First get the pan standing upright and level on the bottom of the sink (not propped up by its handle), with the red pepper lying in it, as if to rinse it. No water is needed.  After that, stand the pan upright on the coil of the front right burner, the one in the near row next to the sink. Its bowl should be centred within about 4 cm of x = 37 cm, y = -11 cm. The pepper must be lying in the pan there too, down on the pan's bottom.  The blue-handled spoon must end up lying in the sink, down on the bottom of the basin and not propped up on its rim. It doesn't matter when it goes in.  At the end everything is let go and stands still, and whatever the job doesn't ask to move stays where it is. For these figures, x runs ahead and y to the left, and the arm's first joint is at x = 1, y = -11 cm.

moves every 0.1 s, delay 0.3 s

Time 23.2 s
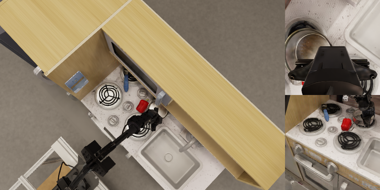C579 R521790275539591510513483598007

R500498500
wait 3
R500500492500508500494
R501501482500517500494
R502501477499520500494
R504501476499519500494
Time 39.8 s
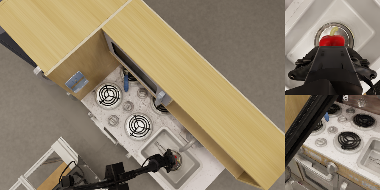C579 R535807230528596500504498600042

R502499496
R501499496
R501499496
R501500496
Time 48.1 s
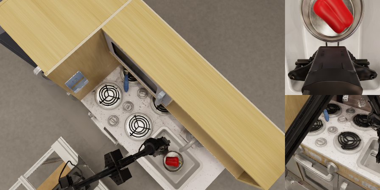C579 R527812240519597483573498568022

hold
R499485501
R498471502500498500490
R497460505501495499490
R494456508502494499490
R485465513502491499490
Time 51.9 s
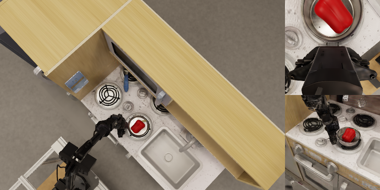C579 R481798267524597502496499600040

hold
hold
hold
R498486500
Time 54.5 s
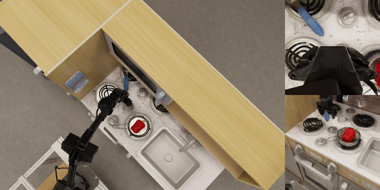C579 R482790300518595524422499563050

hold
hold
R498500499
hold
hold
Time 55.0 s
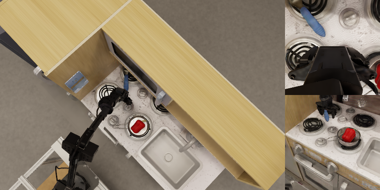C579 R482790300518596524422499562050

hold
R500502512500491500500
R501504523500483499500
R501509528500481499500
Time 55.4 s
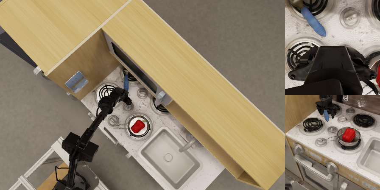C579 R481790300517596524422498562050

R500512527499481500500
R500518525499483500500
R502524524500485500500
R501528515499492501500
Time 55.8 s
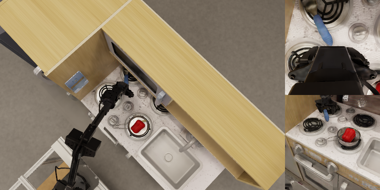C579 R482791309513595528410500543050

R501529508
R500524503
R500519503
R500511502500500500460
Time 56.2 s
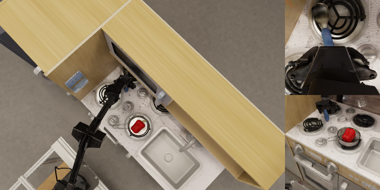C579 R482798317508595530404500527050

R500504501500500500460
R498504499499500500463
R496504501500499500479
R496505501500499500479
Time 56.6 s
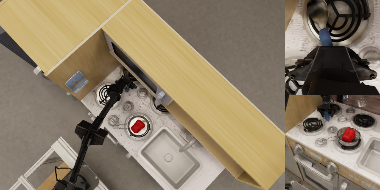C579 R484803318508596528404500528030

R495504501500499500479
R496493495
R497481490
R496475484
R499472481
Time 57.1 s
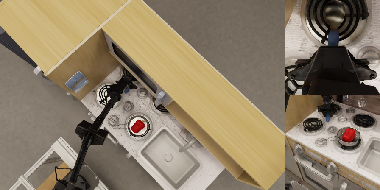C579 R484803317508596528404500528022

R502478488
R505486496
R507492499
R506494498
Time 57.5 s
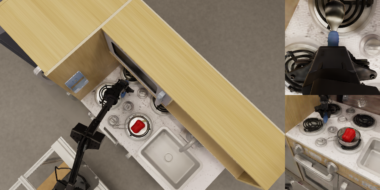C579 R480799311506596526403499526022

R506494498
R506494499
R505495500
R503496500
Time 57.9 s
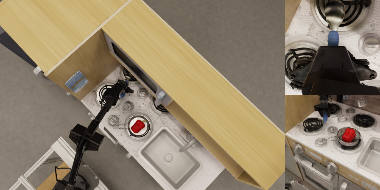C579 R479798311506596527403499525022

R502498499
R502499499
hold
hold
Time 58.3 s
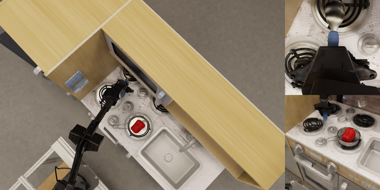C579 R480796311507596528403499526022

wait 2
R505494490499506501490
R510488479499512501490
R515481473500515501490
R519478471500516500490
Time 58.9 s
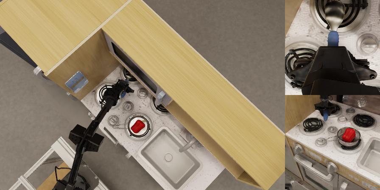C579 R480796311507596528404499526022

R520480470500517500490
R519481469499516500490
R520485467499516499490
R520488466499517499490
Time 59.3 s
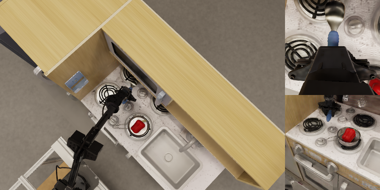C579 R485790301509596525411496546022

R520493465498517500490
R522496464499516499490
R522498464499516499490
R521500463498516500490
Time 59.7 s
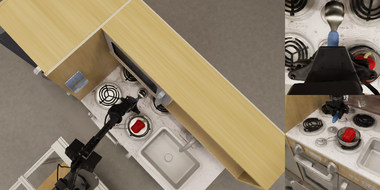C579 R491785289513597521425495565022

R521499463498516500490
R521500463498517500490
R521500462499517499490
R520500462499516500490
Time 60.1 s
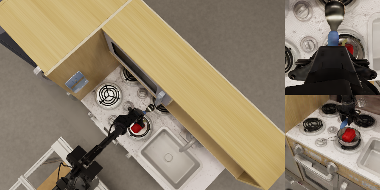C579 R498785276515597517441495581022

R520500462498516500490
R521500462498517500490
R520502462498517500490
R519505462498517501490
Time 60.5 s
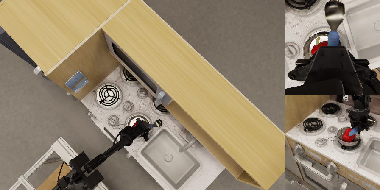C579 R505785262518598512460496592022

R518512463498515501490
R517519465497515501490
R511515477497509501490
R508522483498507501490
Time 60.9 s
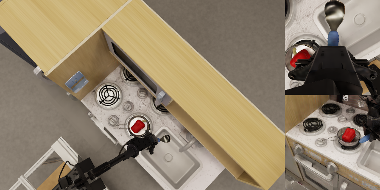C579 R513786250520598508482496598022

R509529484498507500490
R505523488498504501490
R505526490498503502490
R507532492499504501490
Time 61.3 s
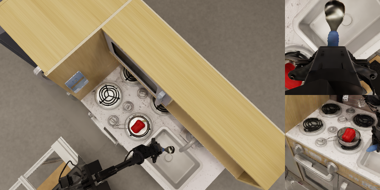C579 R517792241520598504497497600022

R504525495499503500490
R501527493498503501490
R503529495498502501490
R503525496
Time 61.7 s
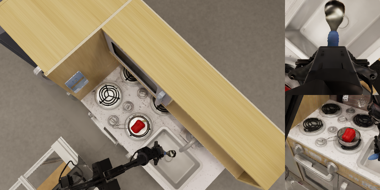C579 R519802238519598502503497600022

R501523495498501501490
R502521496
R501519497499500500490
R500516498
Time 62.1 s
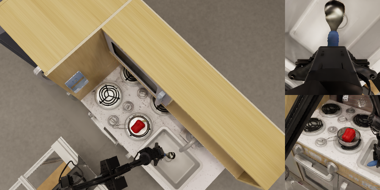C579 R520811237518598500507498600022

R501512498499500501490
R501510499
R501510499
R500511499
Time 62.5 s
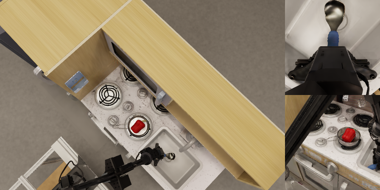C579 R521817236518598500509498600022

R500511499
R500510499
R500507499
R500504499499499500517
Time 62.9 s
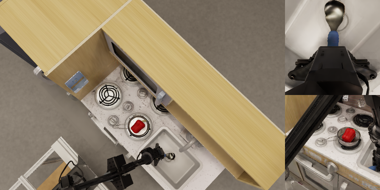C579 R521820236518598500509499600022

R501502499499499499517
R501502500499499499514
R501502500
R500502499
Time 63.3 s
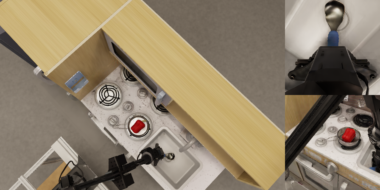C579 R521821236518598500509499600029

hold
hold
hold
hold
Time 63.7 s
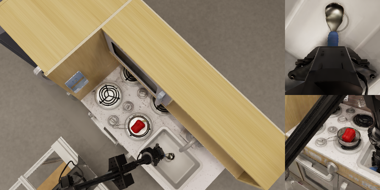C579 R521821235518598499509499600037

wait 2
R498486500
R495472499
R493458498
R492449498
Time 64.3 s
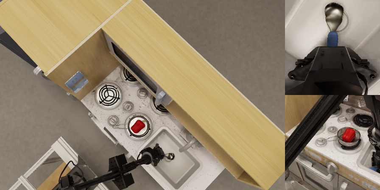C579 R521821235518598499509499600037

R488453496
R486458495
R482465493
R480469492
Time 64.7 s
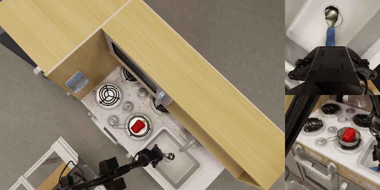C579 R519807234520598499509500600037

R484476493
R488482495
R493490498
R496495499
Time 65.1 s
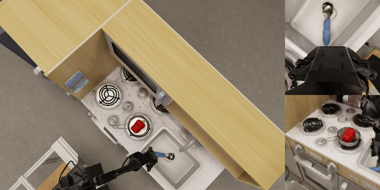C579 R512795231521598499507500600037

R497499500
R497499500
R497499500
R497499500
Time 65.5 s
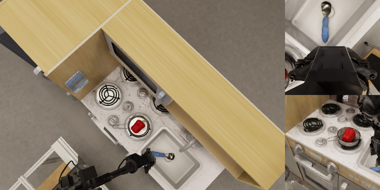C579 R511792231521598499507500600037

R498499500
hold
hold
hold
hold
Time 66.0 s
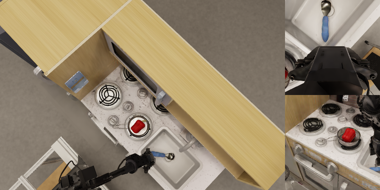C579 R510792231520598499508499600037

hold
hold
hold
hold
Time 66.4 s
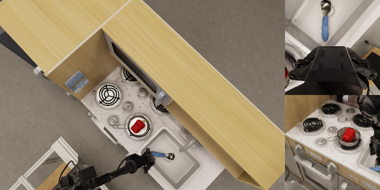C579 R510792231520598499509499600037

hold
hold
hold
hold
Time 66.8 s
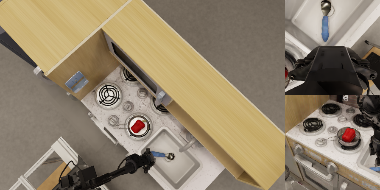C579 R510792231520598499508499600037

hold
hold
hold
hold
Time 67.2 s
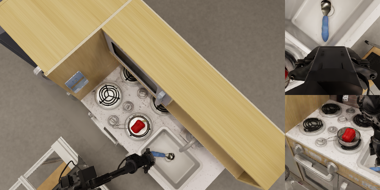C579 R510792231520598499509499600037

done
